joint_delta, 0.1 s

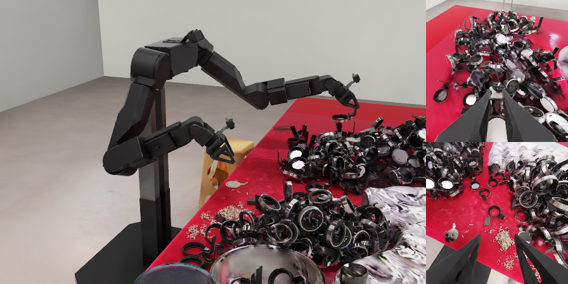R joints 9 24 -10 -128 -35 11 71, 449 -251 209, 69 27 -67, 36 -93 0, 60. L joints 52 -19 -2 51 11 9 -53, 807 428 256, 73 27 -62, 35 -94 -1, 21. Torso joints 60. Base. Camera 951 -1727 835, -34 88 -34, 93 36 0

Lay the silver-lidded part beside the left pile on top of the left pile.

L500500500495500500508479 B500500500
